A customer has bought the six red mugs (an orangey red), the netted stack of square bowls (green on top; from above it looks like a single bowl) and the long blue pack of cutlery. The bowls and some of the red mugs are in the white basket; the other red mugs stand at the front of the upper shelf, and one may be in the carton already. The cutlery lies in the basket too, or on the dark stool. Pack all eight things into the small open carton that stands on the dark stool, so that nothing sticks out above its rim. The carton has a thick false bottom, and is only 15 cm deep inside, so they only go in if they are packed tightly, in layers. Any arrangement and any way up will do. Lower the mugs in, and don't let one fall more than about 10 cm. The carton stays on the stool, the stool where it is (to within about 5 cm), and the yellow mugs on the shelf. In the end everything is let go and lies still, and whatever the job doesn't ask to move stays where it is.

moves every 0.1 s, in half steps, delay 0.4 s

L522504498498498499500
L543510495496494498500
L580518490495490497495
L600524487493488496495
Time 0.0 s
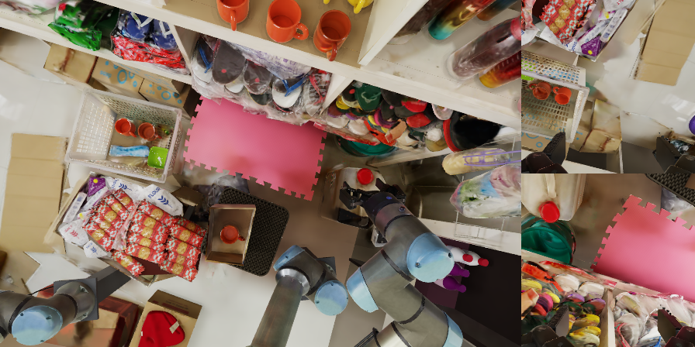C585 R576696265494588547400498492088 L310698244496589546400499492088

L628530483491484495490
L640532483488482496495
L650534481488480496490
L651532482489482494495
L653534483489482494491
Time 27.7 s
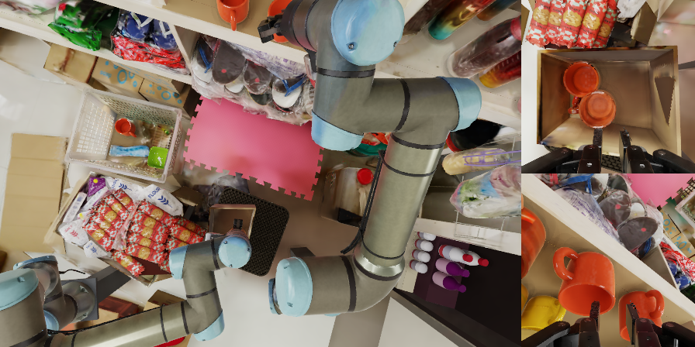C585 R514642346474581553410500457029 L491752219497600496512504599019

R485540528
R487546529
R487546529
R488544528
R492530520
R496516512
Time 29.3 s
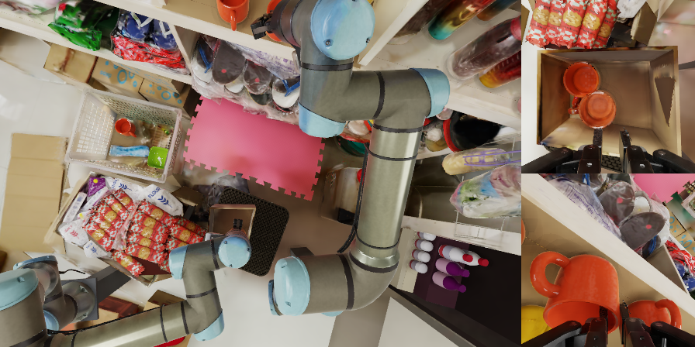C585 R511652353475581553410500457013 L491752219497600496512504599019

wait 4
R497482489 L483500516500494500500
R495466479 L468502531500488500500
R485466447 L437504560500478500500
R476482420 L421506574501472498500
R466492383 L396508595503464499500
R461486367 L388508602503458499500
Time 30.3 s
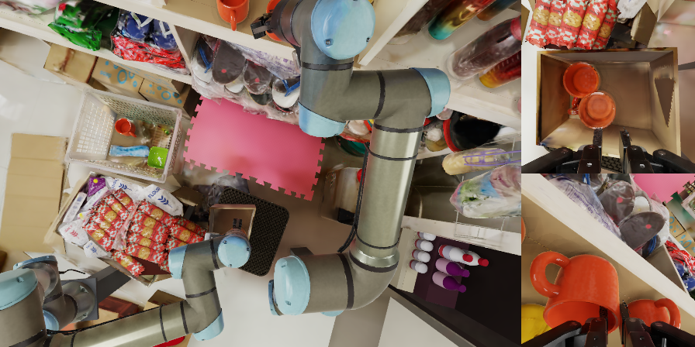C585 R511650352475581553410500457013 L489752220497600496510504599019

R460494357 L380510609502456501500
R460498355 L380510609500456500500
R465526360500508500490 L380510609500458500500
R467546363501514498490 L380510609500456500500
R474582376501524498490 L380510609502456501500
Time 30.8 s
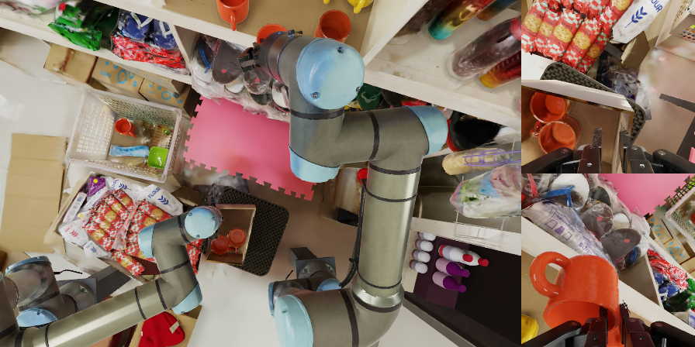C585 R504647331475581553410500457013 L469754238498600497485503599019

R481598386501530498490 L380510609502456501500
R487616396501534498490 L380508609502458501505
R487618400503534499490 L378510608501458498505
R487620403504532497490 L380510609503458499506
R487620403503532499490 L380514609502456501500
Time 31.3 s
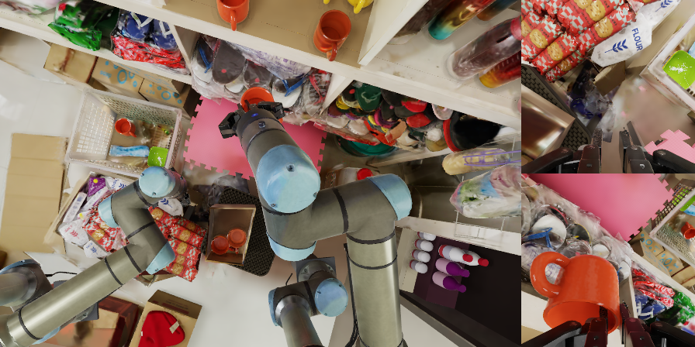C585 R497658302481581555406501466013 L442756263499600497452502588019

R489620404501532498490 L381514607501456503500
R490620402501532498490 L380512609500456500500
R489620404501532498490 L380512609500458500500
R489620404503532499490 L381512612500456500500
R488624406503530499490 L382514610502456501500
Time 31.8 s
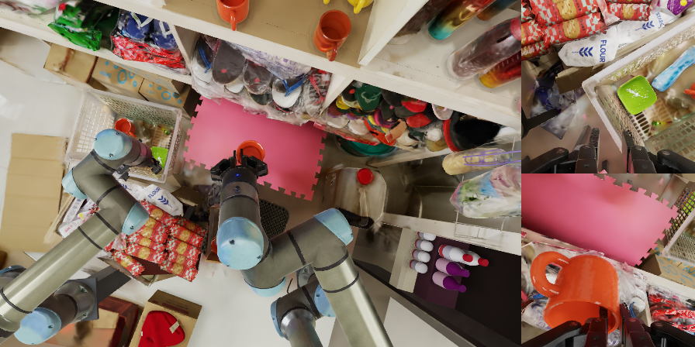C585 R494685280497581559400502491013 L415758287499600498426501567025

R488624406501528498490 L380514609502456501500
R487626408501524498490 L383534604502454501500
R489626409501524498490 L388552602500450500500
R490618416501520498490 L414598579500464500500
R490610420501520498490 L434624562500482500500
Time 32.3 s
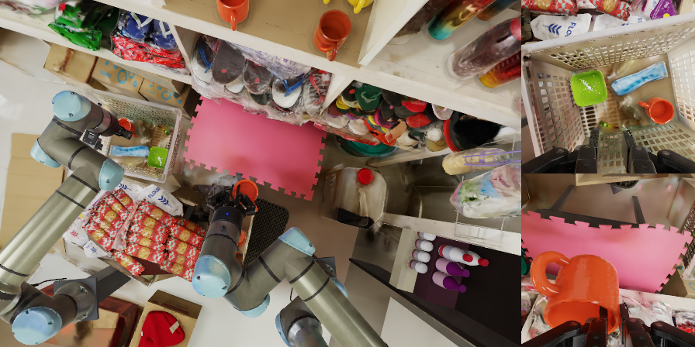C585 R491713259512580559401503516013 L388760311500600499408500539025

R492586437499514497490 L467656528
R495570450501512498490 L482662513
R500536475501506498490 L498666499
R499518488 L498664499
R500498500 L498650499
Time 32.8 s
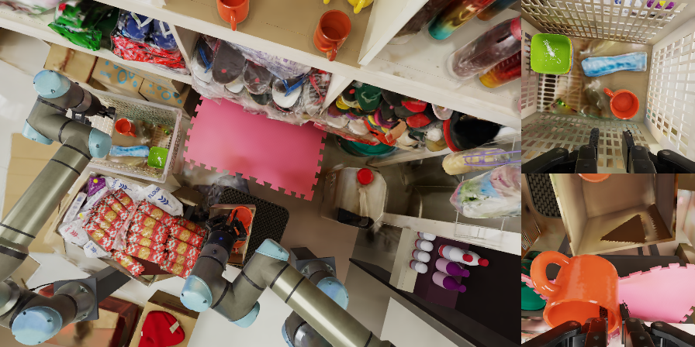C585 R488740240522580556405504532013 L368777330500600500401500513025

L496636498
L498608499
L497592496
L498554499
L499528497
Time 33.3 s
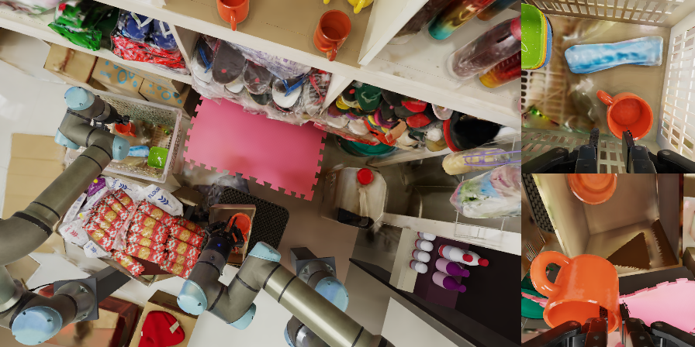C585 R488746235525580555407505536013 L367812331500600500401500513025

L498506499
L498504499
L498504499
L498504499
hold
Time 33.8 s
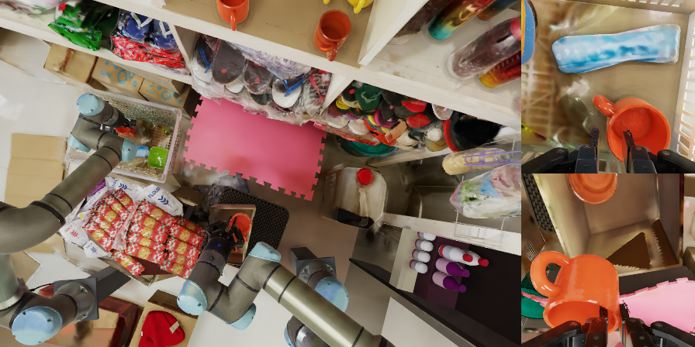C585 R488746235525579555407505536013 L367826331500600500401500513025

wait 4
R496520500500498504490
R492538503501496507490
R492556503502496505490
R496560503
R501564503
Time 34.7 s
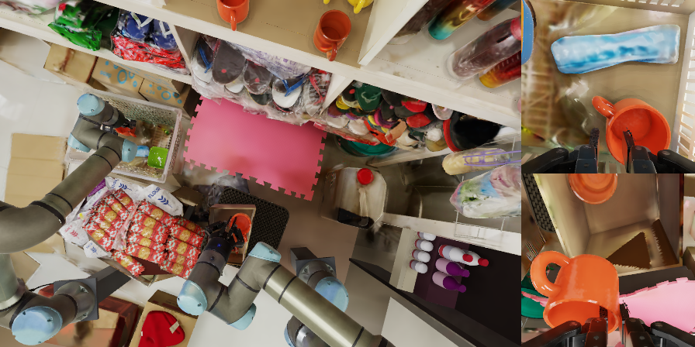C585 R488746235525579555407505536013 L367826330500600500401500513025

R505568503
R508572506
R510576507
R508572506
R506568505
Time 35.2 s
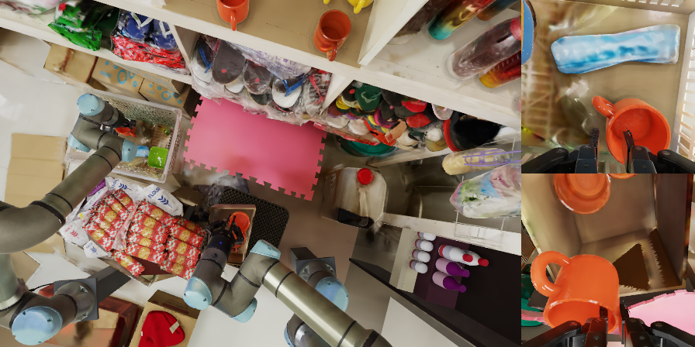C585 R486758235522579557406501534013 L367826330500600500401500513025

R505560503
R504558502
R503556499
R500556500
R502538501
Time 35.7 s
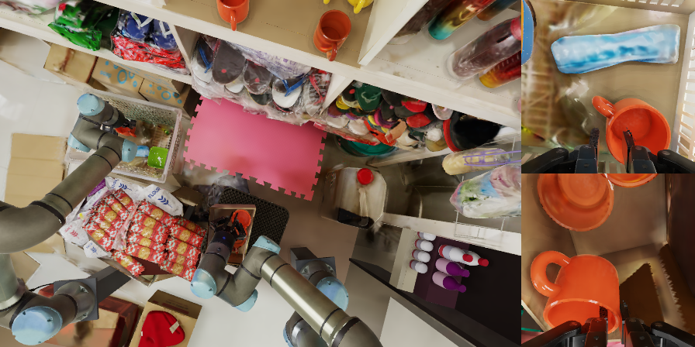C585 R488772237522579557406501534013 L367826330500600500401500513025

R502518501
hold
hold
hold
R501512498
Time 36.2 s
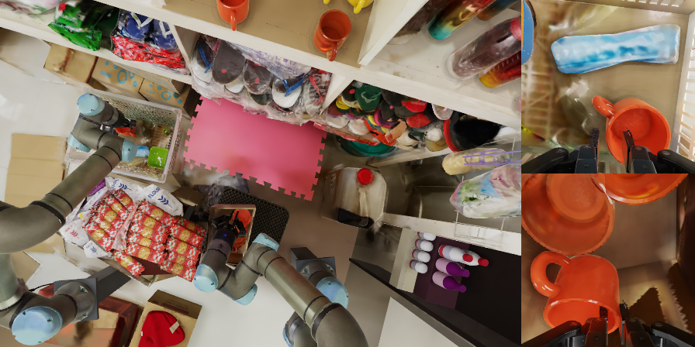C585 R488783237522579557406502534013 L367826330500600500401500513025

R500522500497502501490
R500528500
R499526502
R500522500
R500522500
R502514501
R500506500
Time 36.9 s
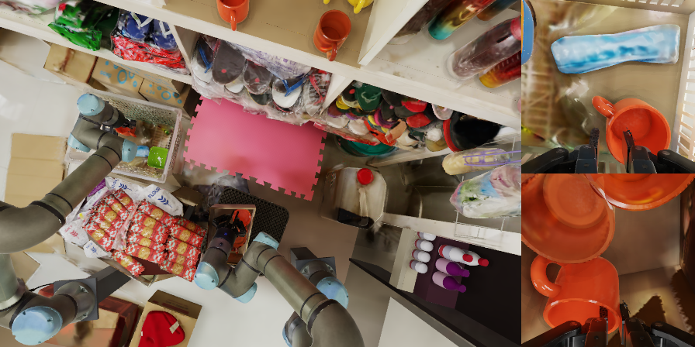C585 R488786237522580556406502535013 L367826330500600500401500513025

hold
hold
R500500500502500501514
R500500500502500501509
R500500500500500500509
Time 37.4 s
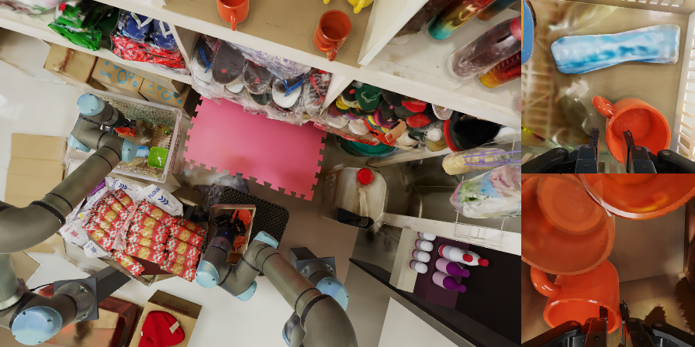C585 R488789237522580556406502535013 L367826330500600500401500513025

hold
hold
hold
hold
hold
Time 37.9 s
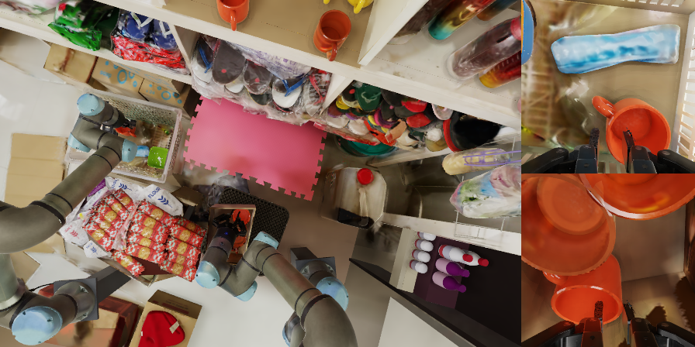C585 R488790237522580556406502535022 L367826330500600500401500513025

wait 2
R500480500
R500460500
R500438500
R498432499
R499408497
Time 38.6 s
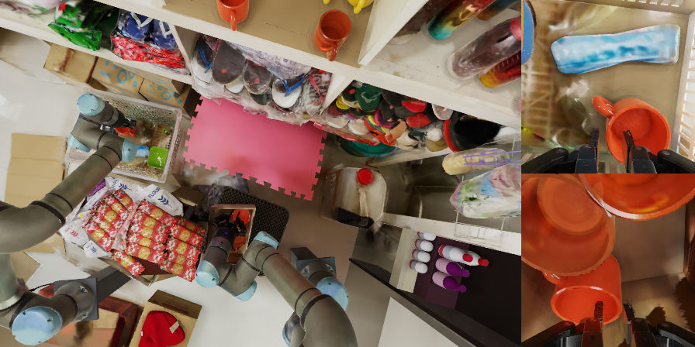C585 R488789237522580555406502535022 L367826330500600500401500513025

R499390497
R499380497
R498384499
R498404499
R499422497
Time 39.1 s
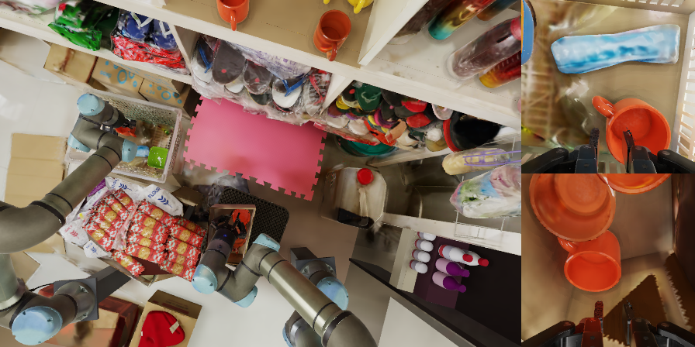C585 R488774237522580555406502535022 L367826330500600500401500513025

R499460497
R498482499
hold
hold
L503516499
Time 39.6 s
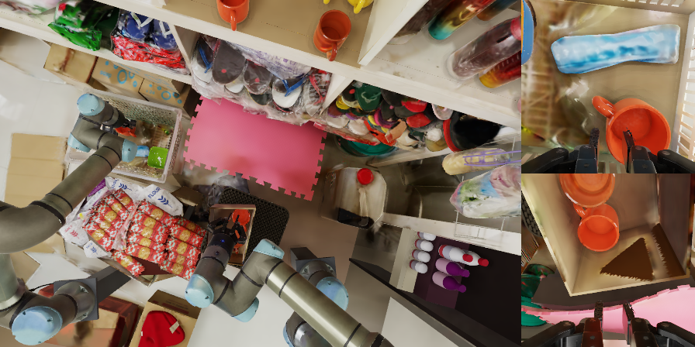C585 R488752237522580555406502535022 L367826330500600500401500513025

L503532499
L503544499
L503542499
L502526501
L502512501
L502500501501500498475
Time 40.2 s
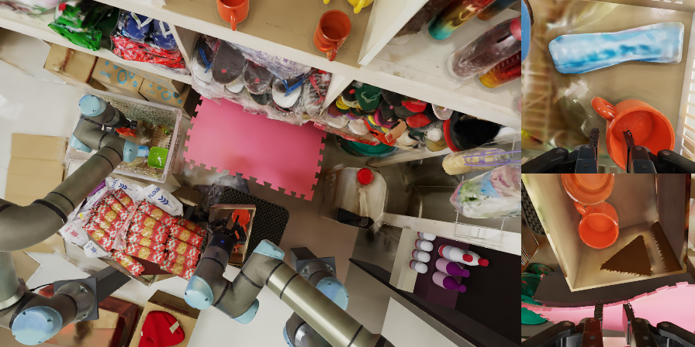C585 R488751237522580555406502535022 L367829330500600500401500513025

L502500501501500498475
L501500498500500500476
L498500499500500500490
L498500499500500500490
L500500500500500500490
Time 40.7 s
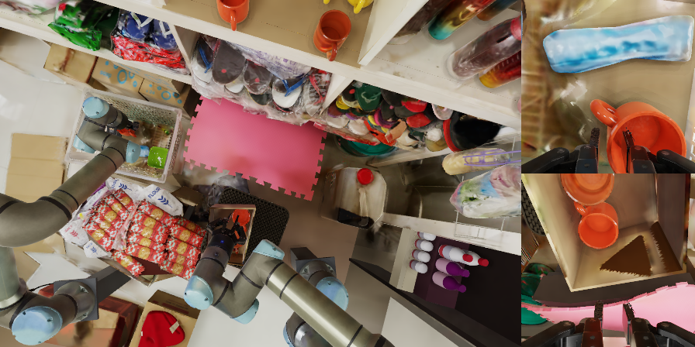C585 R488751237522580555406502535022 L367834330500600500401500513017

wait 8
R506482510 L500476500
R512462520 L500454500
R524428540500498500500 L500416500
R529410549 L501396503501500498492
R536386564499498502500 L502364501501500498492
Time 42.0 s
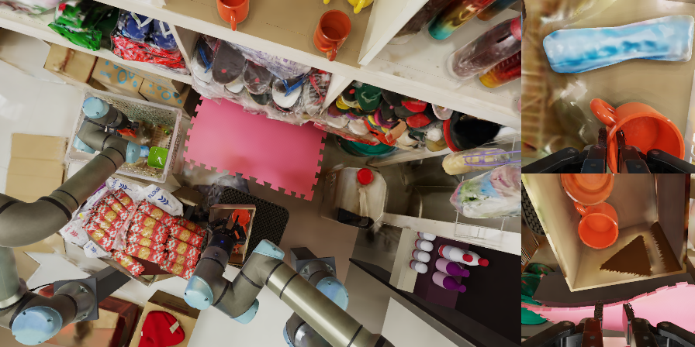C585 R488751237522580556406502535022 L367834330500600500401500513010

R539376568 L503346499500500500492
R543366574499496502500 L505328498
R543366574 L505328498
R543366574 L506328497
R543366572500498500500 L504328497
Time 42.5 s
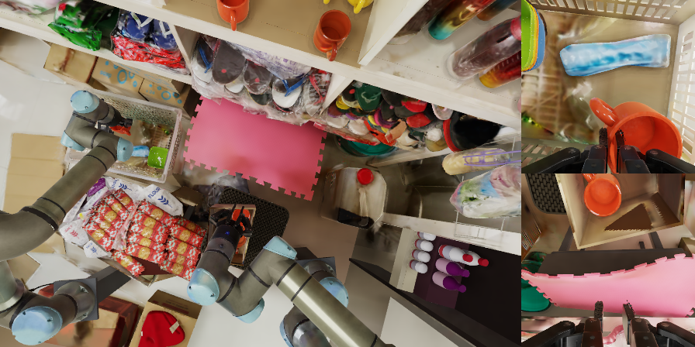C585 R494733247521580556406501534022 L367814330500600499401500513009

R542366571 L513328489
R543366572499496502500 L521332482
R541368573 L554360449503516499492
R543370574499496502500 L577386425504530500492
R541370573 L604434396504542502492
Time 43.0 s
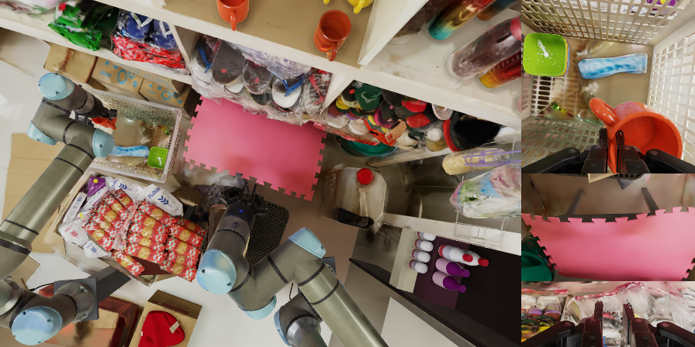C585 R503703263520580556405501532022 L368777328500600499401500513009

R543368574 L612460389504542502492
R541370573500498500500 L617482383502544501492
R543370574500496500500 L617480383502544501492
R543372574498496499505 L617482385502544501492
R543372577498496499505 L617484385504542502492
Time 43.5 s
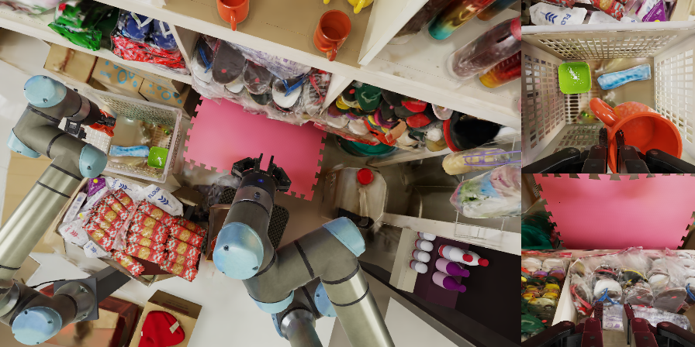C585 R511676278518581557404500530022 L380752316499600500404499528009

R545388591497496501505 L618484386504542502492
R548402606 L619482384504544502492
R548440629 L617482383502544501492
R549468640 L616484382502544501492
R547504648 L617484383502542501492
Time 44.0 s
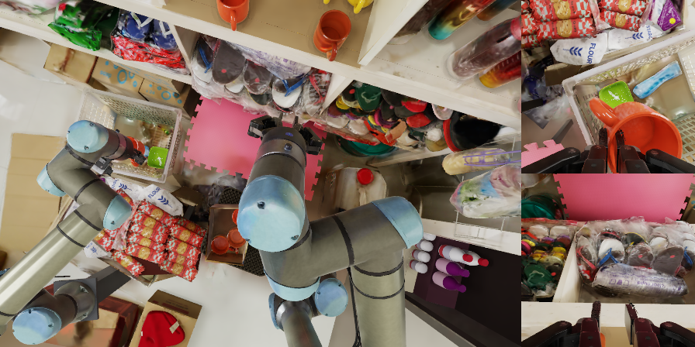C585 R521643297516581557404500527027 L409749287498600502420497561009

R546518646500498500500 L617484385502542501492
R537540628 L617484385502544501492
R533552610 L618484386502544501492
R521560576 L619492384502544501492
R518560557 L619504384502540501492
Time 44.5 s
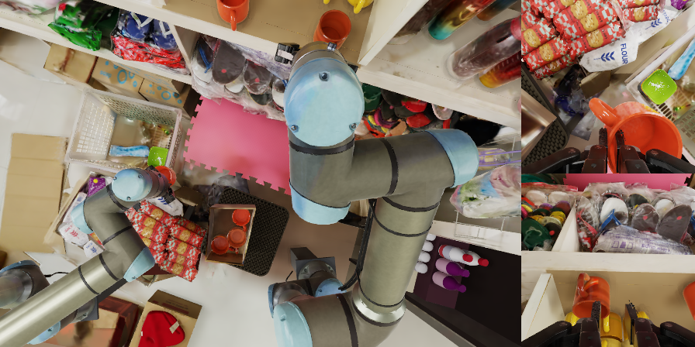C585 R531632323515581557404500526027 L433746263498600504442496582009

R508540527 L611516391502534501492
R506516510 L606522400503530499492
L585524420503522499492
L567520436503518499492
L535510468500510500492
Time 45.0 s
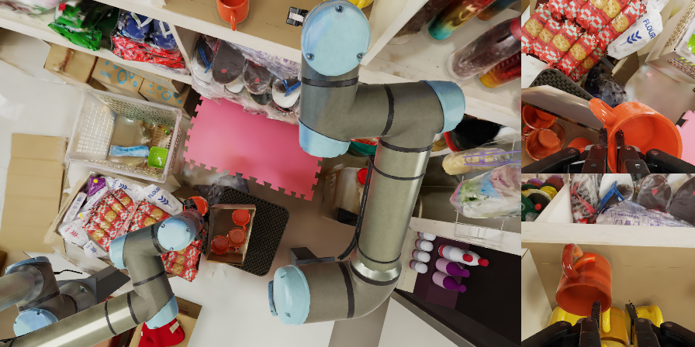C585 R537644347515581557403500525027 L462745235498600505475494597009

L516502486
hold
hold
hold
L503516504500496500492
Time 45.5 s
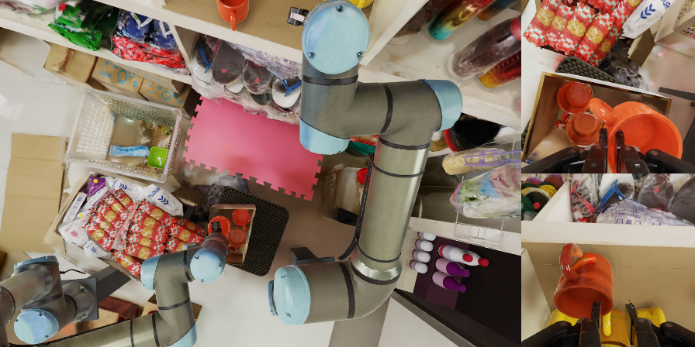C585 R538645347515581557403500525027 L477749220499600506490493599009

L503536506502492501492
L503554506502492501492
L500558504
L497564501
L495570502
L493578501
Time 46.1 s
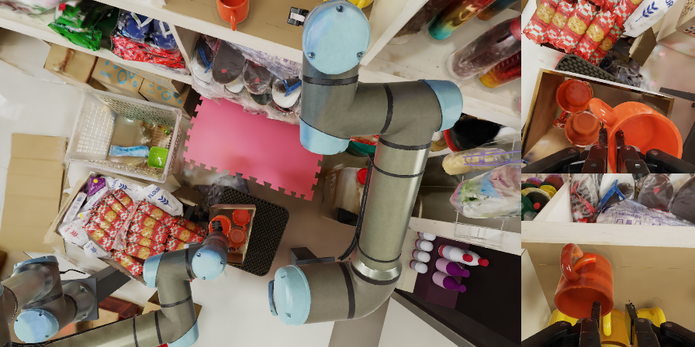C585 R538645347515581557403500525027 L478752220499600507487493599009

L492580503
L493572501
L495562502
L497552501
L496550503
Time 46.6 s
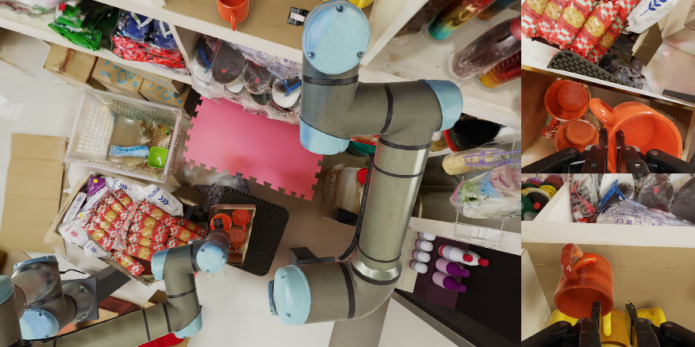C585 R538645347515581557403500525027 L477767221499600507486493599009

L497532501
L496516500
L498504499
hold
hold
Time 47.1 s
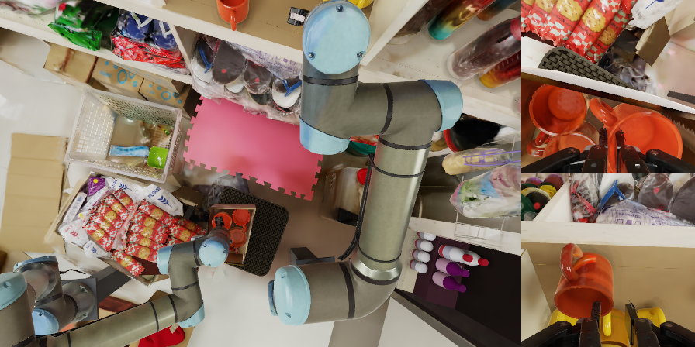C585 R538645347515581557403500525027 L477779221499600507486493599009

hold
L500524500
L497548501
L497564501
L497560501
L499548502
L497540501
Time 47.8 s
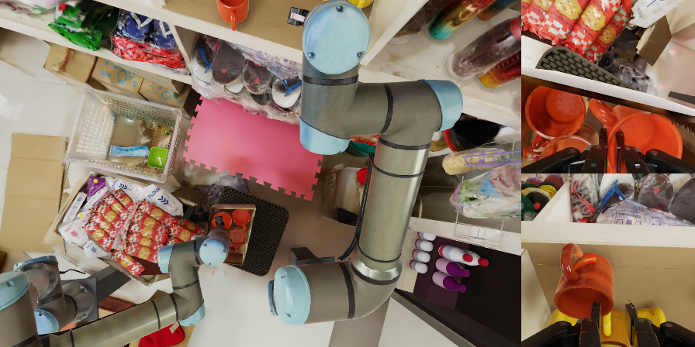C585 R538645347515581557403500525027 L477783221499600507486493599009

L497522501
L497510501
hold
hold
L497502501500500500514
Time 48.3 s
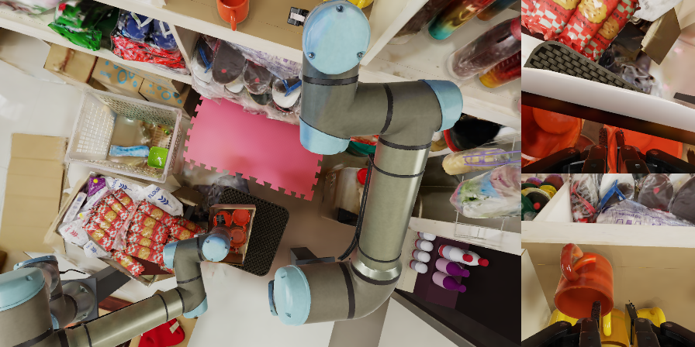C585 R538645347515581557403500525027 L477793221499600507486493599009

L497502501500500500509
L497502501500500500509
hold
hold
hold
